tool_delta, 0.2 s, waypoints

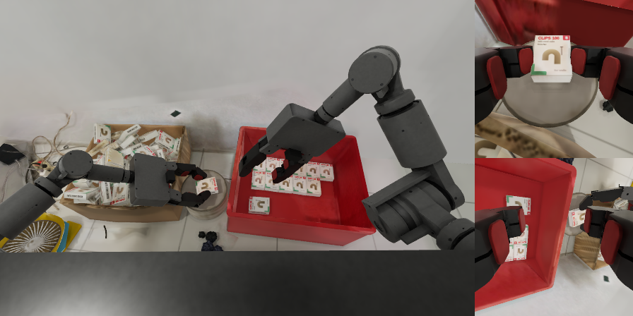R 71 659 387, -45 89 -2, -89 -45 -4, 106. L -137 820 420, 73 66 20, 23 4 -97, 40. Base. Camera 968, -1 83 56, 100 1 0

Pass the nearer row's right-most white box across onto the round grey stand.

R501499501500500500499 L495500504500500500491 B500500501
